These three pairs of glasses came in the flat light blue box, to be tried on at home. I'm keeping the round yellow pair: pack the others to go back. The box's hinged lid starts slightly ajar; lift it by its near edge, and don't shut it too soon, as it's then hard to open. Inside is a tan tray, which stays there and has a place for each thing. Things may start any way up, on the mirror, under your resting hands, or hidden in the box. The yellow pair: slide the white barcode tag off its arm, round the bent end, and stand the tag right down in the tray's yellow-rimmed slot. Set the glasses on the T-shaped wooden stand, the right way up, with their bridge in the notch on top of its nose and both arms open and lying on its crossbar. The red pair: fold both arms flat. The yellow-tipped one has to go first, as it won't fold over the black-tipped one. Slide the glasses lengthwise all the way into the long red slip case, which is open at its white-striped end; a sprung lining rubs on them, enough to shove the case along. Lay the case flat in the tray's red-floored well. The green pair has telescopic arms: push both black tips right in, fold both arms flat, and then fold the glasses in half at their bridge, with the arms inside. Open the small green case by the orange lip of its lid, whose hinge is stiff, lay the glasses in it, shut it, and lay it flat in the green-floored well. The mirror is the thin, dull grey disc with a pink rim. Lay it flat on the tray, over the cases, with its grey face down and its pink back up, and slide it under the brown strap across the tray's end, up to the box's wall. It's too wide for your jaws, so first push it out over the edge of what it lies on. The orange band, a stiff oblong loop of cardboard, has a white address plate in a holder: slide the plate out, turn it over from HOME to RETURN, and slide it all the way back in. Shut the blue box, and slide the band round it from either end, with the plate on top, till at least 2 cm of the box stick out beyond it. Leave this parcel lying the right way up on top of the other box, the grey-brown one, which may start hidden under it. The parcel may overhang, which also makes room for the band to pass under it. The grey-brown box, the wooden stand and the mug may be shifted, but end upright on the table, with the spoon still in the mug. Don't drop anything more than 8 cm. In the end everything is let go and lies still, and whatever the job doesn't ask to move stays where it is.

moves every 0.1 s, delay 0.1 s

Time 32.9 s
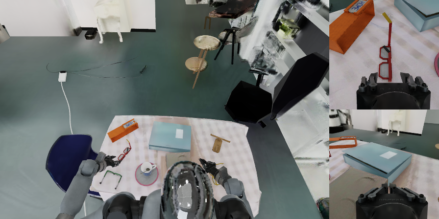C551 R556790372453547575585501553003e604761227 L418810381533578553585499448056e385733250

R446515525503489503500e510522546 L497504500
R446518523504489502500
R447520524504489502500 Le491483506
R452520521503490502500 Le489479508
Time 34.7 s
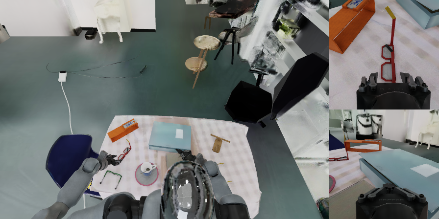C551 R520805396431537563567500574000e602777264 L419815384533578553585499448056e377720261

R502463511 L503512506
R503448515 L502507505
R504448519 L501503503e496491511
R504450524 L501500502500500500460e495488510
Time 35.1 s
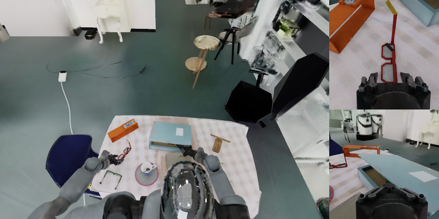C551 R520793400431538562567501574000e603778272 L420819387533578553585499448056e375719267

R505452527 L500501500499501500460
R506455530 L503487498500501500460
R506459532 L504471499500502500461
R506464536e532475550 L524465504505509500461
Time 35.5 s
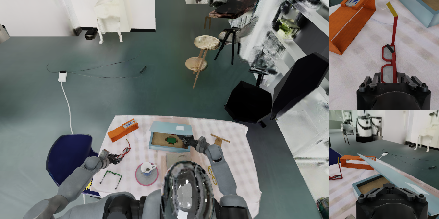C551 R521775410431537562567501574000e605776286 L420815387533579552585500447039e374715269

R507468539e547462553 L539470507508515500461
R510477539500500496500 L551475505509519499490e495484515
R507478539 L552475507510520500490
R507483539 L553478504510521500490
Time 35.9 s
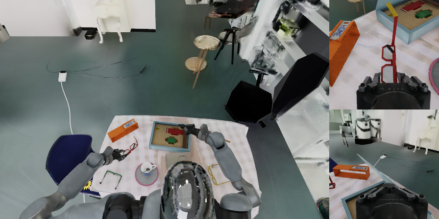C551 R523762425431537562567501574000e616765305 L436803390544572553572507431039e373709272

R507488538 L553477506510521500490
R506490538 L552477507510521500490
R505490538e502477530 L551477507510521500490
R505494536e504477527 L550480504509521501490
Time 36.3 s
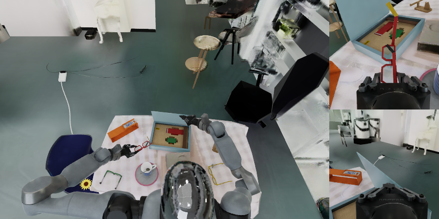C551 R525756440431537562567500574000e616758318 L458792392561564548548519414039e373693290

R508500534 L550480505510520501490
R506503532 L549478508511520501490
R505503532 L549478507510520500490
R505503532e495483521 L549477508510520500490
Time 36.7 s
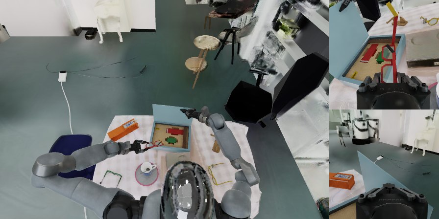C551 R527755453431537562567500574000e615751328 L479783394573557537520533408039e380680311

R505503532e495481521 L548478509511520501490
R504503503499501501514 L543481508510518501490
R501503473498501503505 L537483507508515500490e517497526
R503507453493501510508 L524489505505510500490e510500516
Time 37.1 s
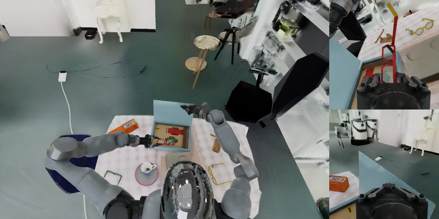C551 R528756458431537563568501574004e615748331 L499774396582553523495546411039e389675326

R506507447489501517505 L514493504503506500490
R510510446487502519516e523519450 L505498501502503500490
R511511446486502520512e524514448
R512512445486502520511
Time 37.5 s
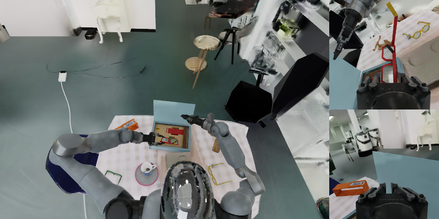C551 R530758437424528559565530570016e622756313 L504772397584552519488550414039e392675330

R512512445486502520505
R511511445486502520500e519503442
R512511446486502520500e522494443
R511514447487502518500
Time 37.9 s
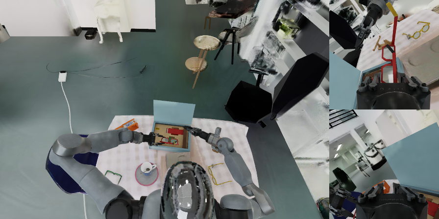C551 R533760415419514556552562559023e628760291 L504772397584552519488550414039e392675330

R509512449487502518500
R504509458490501514500e514487461
R500507467492501510500e514484473
R489505473495500505500
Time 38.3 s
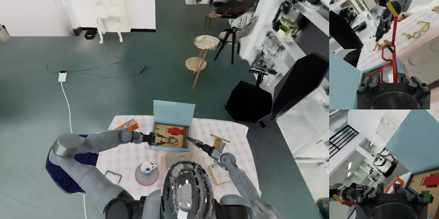C551 R536763398418503557536581547023e632758272 L504772397584552519488550414039e392675330

R480504477498499502500
R478500483
R480500487
R485500491
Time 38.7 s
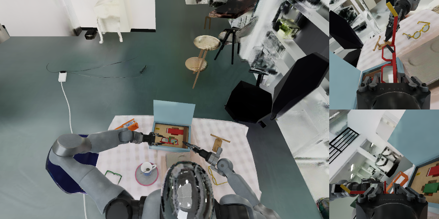C551 R530764390418502557533583545023e633757268 L504772397584552519488550414039e392675330

R490500493e502498500
R496500497e504496501
R499500498
hold
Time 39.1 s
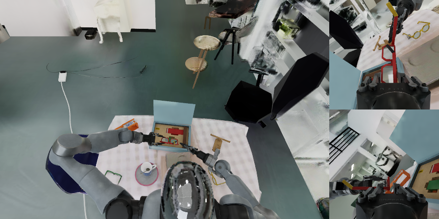C551 R526764388418502557533583545023e632757268 L504772397584552519488550414039e392675330

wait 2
R491499510498497499500
R483499520497494498500
R482497521500496499500
R484500516e495504523
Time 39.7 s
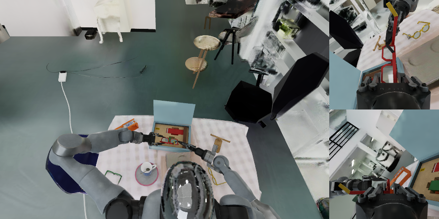C551 R522764393415504553532584545023e631759274 L504772397584552519488550414039e392675330

R488502507e502497515
R495501503
R499502501499500499477
R500501501499500499477
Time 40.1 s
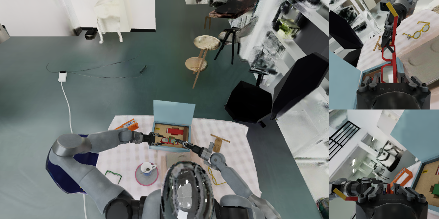C551 R518764396415504552532584545018e630760280 L504772397584552519488550414039e392675330

R500500500500500500487
hold
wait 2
L500500500500500500514
L500500500500500500513
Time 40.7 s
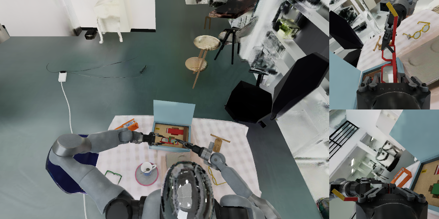C551 R518764396415505552532584544005e630760280 L504772397584551519488550414040e392675330

L500500500500500500511
hold
hold
hold
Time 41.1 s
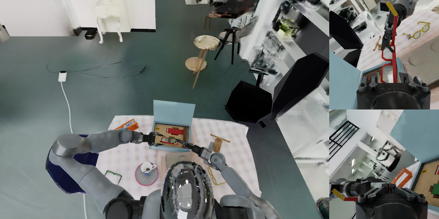C551 R518764396415505552532584545005e630760280 L504772397584551519488550414051e391675329

hold
L488493497
L475485493501499500500
R501500501498501501496e506494503 L482490491512495499467
R501501501496501502496e507493503 L497499487521492497467
R501501499492502504496 L507502477520493497460e479527467
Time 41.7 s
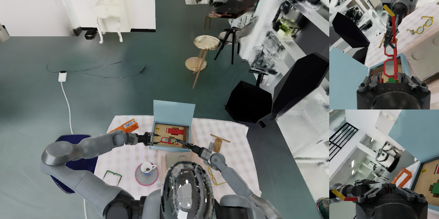C551 R518764396415505553531585542005e631759280 L496768396582548531493562422033e384677319

R501501499488503507496 L509501477518494499476e485524474
R502502498484504509496 L510496481516496500489
R502502499482505510496 L509495483514497502500
R501502498482505510496e501499492 L512496491513497503500
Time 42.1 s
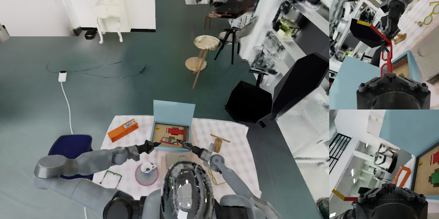C551 R519765396418506556523595522005e631759278 L498768390579536549499581441000e378686310

R501502497481506511496e502498492 L517497495513498503500
R501503496481505510496 L521499496514500503500
R501502495482505510496 L521501496514500503500
R502499497485505509496 L517503495512501503500
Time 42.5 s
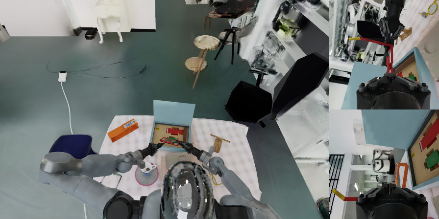C551 R520767396421510561507599493005e631759275 L504767389576528559498592460000e381687316

R500500496487504508496 L515503495511501502500
R500499498491503506496 L510502497507501501500
R500498499494502504496 L507503497504501501500
R500498500 L502500501
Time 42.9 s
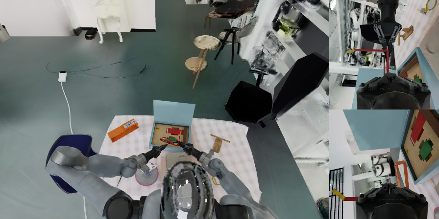C551 R521768395423513563496597475005e630760272 L509768388576521562495596473000e385690324

R500498500 L502501499
R500498501
R501498501
R501498501
R501498501
R501498501
R501498501
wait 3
L503499503
L506497506
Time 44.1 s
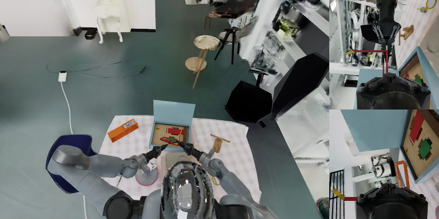C551 R521767396424513563494596474005e630760272 L510768388576521562495597474000e386690326

L506497507
L503498507
L501498506
L502496506
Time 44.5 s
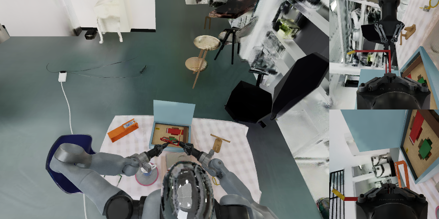C551 R521767396424513563494596474005e630760272 L512767390576520562495597475000e387690328

L503494508
L503493509
L499486511
L496480513
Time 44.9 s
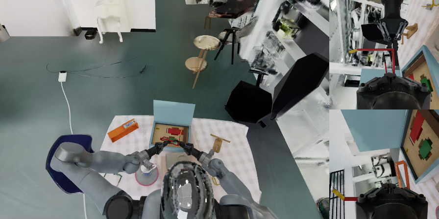C551 R521767396424512563494596474005e630760272 L512765393576521562495597474000e388689328

L488478515
L483481513
L477488513
L474492513
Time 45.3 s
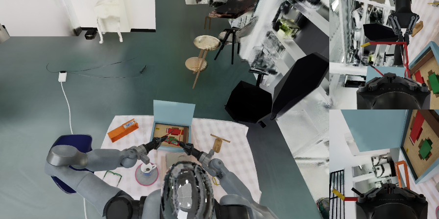C551 R521767396424512563494596474005e630760272 L508757398576520562495597474000e384685322

L500496494
L528498475
L549497460
L551496463
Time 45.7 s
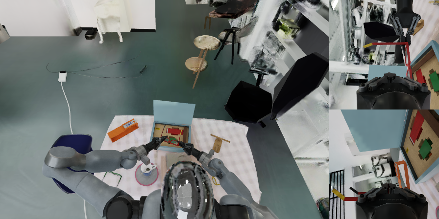C551 R521767396424512563494596474005e630760272 L508755397574521563494597475000e383685320

L547497470
L541499476e522513532
L528500485e515511521
L518500490
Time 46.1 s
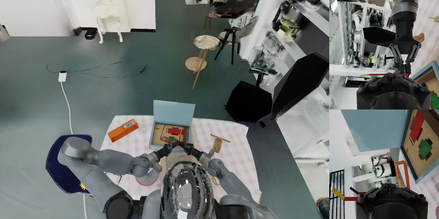C551 R521767396424512563494596474005e630760272 L528755384575521563494597475000e393688335

L507500495
L502500497
hold
hold
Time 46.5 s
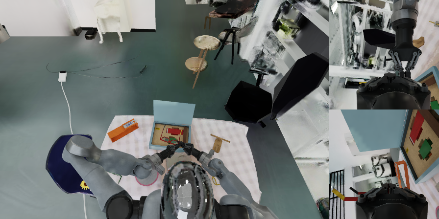C551 R521767396424512563494596474005e630760272 L531755382576521562495597475000e396690339

L505503510
L511506520
L497501521
L480496516
L472499514
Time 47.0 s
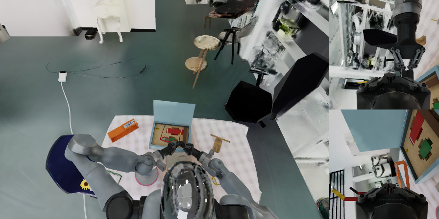C551 R521767396424512563494596474005e630760272 L531755388576520562495596474000e397690339

L472505512
L473513509
L475518507
L480523503
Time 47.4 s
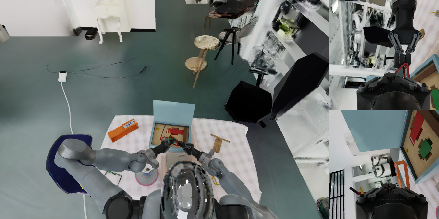C551 R521767396424513563494596474005e630760272 L521757392576520562495597475000e390688332

L483527501
L479506496
L472483493
L470477501
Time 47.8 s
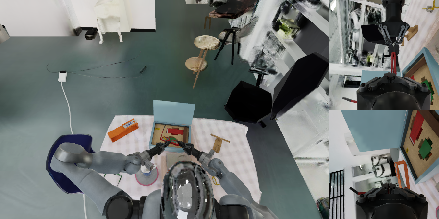C551 R521767396424513563494596474005e630760272 L513762391576521562494596474000e386689326

L470485509
L474492512
L474493515
L471493517
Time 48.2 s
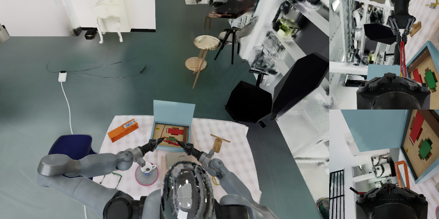C551 R521767396424513563494596474005e630760272 L502756394576520562495596474000e379687311

L476495515
L491501518
L503505521
L514499512
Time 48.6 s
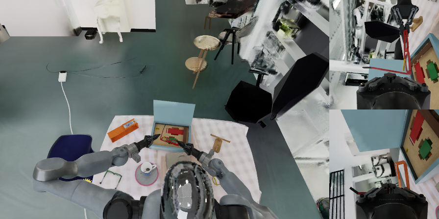C551 R521767396424513563494596474005e630760272 L497755401576520562495597474000e378687308

L522494498
L530497488
L531503485
L528511483
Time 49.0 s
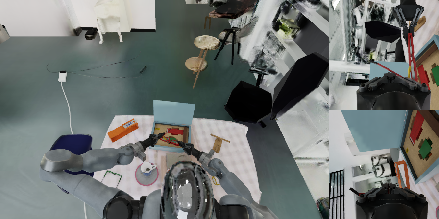C551 R521767396424513563494596474005e630760272 L505754401575520563495597475000e382685318

L525515484
L520522484
L515525485
L496514486499502500514
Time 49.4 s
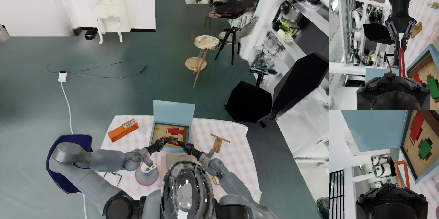C551 R521767396424513563494596474005e630760272 L513760395575520563495597475000e387687327

L479499487499504499508
L470499497499508498525e479499462
L475505503499511498520e487501475
L474508512500508499515
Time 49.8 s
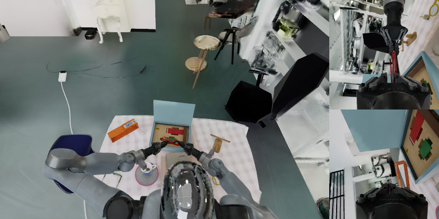C551 R521767396424513563494596474005e630760272 L508762389583519553495596474018e382688319

L484505508500504499500
L486503507500504499500
L488503503500506499500
L485504507500504500500
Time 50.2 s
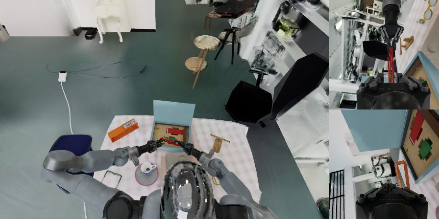C551 R521767396424513563494596474005e630760272 L502764391588517545495596473027e381688317

L489503505500503500500
L491502504500503500500
L493502503500503499500
L493502503500503499500
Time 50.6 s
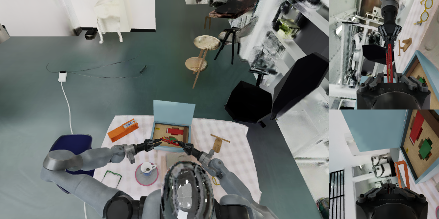C551 R521767396424513563494596474005e630760272 L499765392590516540494596473027e381688317

L493504502500503500500
L494503503500503500500
L496502502
L498501502
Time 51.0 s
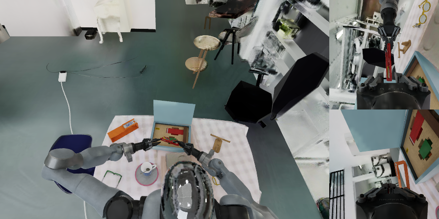C551 R521767396424513563494596474005e630760272 L496766392592516536494596473027e382688319

hold
hold
L510502504
L520503509
L523503510
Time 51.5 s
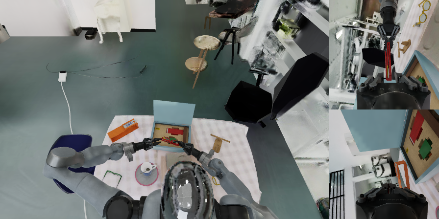C551 R521767396424513563494596474005e630760272 L499766394592516536494596473027e383688321

L520504510
L512503506
L505501502
L501501502500499500472
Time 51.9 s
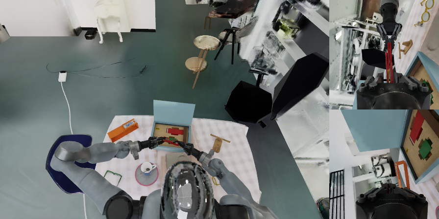C551 R521767396424513563494596474005e630760272 L506767396592516535494596473027e388688329

L501500501500500500472
L500500500500500500483
L500500500500500500487
L500500500500500500487
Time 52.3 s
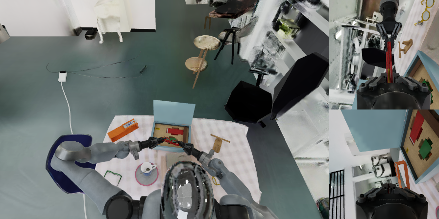C551 R521767396424512563494596474005e630760272 L506768397592516536494596473014e388688329

L500500500500500500487
R500500500500500500514
R500500500500500500506
hold
hold
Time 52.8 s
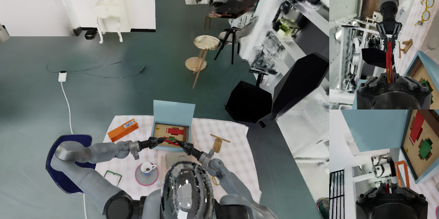C551 R521767396424512563494596474012e630759271 L506768397592516536494596473014e388688329

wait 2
R513498490501499499500
R526496481
R523500490504495494525
R513503500508489490525
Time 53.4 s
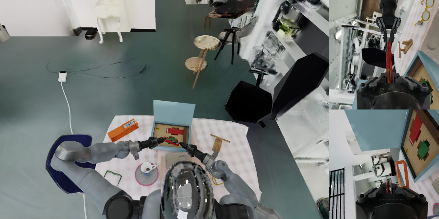C551 R526766391422513561497597476014e635755269 L506768397592516536494596473014e388688328

R507505517512485486540 L486498514501499511490
R502509525514483484528 L471496528502497522490
R500509529515483484517 L464486538504496524490
R499510529515482484505e510471565 L465490533503496525490
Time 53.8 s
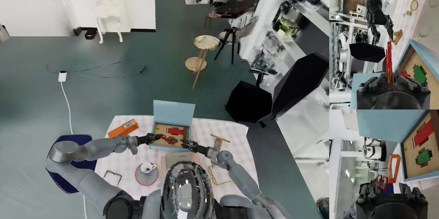C551 R527769394413521544521598496055e637750282 L498768404586534538474593475014e387681325

R499511529514482484500e522439577 L469491530503497521490
R504518528515482480500 L476492525502498518490
R503519528515482480500 L482497518501498513490
R501517528515481482500e488444565 L489495512501499507490e501496498
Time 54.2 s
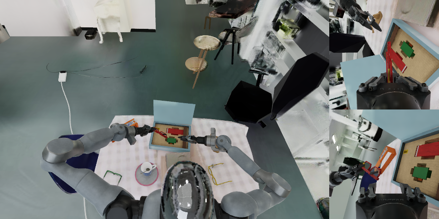C551 R525774403410535525541588525058e641733310 L487766416571556543449583476014e387672322

R501518529515481482500 L493499505500499503490e498501498
R502518530515482481500 L497498503
R500517528515482482500
R499516528515482483500
